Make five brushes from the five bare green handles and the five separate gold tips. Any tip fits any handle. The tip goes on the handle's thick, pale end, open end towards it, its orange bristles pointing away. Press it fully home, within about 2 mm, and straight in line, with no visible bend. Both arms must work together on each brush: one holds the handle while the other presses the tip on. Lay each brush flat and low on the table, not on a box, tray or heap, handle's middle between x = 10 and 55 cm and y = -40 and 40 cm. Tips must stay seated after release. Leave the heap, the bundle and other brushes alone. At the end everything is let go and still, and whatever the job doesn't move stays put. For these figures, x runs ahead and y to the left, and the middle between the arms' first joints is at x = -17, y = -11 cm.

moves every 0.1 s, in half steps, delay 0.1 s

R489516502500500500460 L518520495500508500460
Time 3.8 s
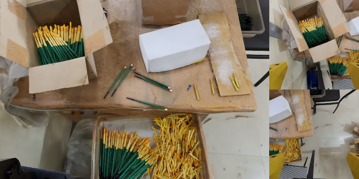C566 R597564288506587549599501488094 L425562316507586550599501483094

R479532505502500499460 L538538491500514500460
R471542510502502499460 L555554489500522500460
R468540510502502499468 L561554487503526501468
R469538511502504499480 L561556487503528501481
R481526508503506498495 L544540490502520499500
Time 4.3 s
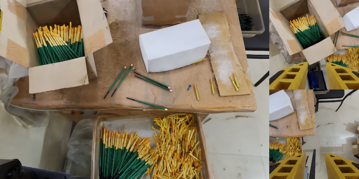C566 R591573290503589546599501490026 L433571315513587548596501471026

R481532511499504498500 L545540491500522500500
R476538514498504497500 L553544493502528499500
R469550519494502499500 L564556491502536499500
R480534513 L545538491502528499500
R481536515494504499500 L547538490501528497500
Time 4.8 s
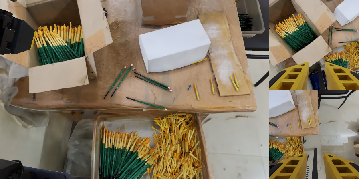C566 R585583293503591542600501491024 L444584314520588543589501455024

R476544519495502496500 L556542493502532496500
R469556521492502498500 L565558489499538498500
R467560520489502498500 L569562487499540498500
R466558521489502498500 L570566489496542498500
R467554520492502498500 L564564488494540499500
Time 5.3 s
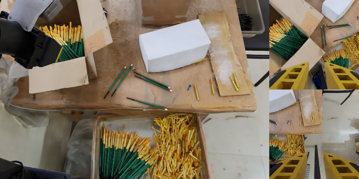C566 R578594296502593536600500494024 L455594314529587540578502438024

R467556520492502498500 L564566488496542498500
R465558519491500497500 L568564486498544497500
R466554518491500497500 L561558483496540498500
R466556518489500498500 L563560482496542498500
R466558521489500498500 L564562483498544497500
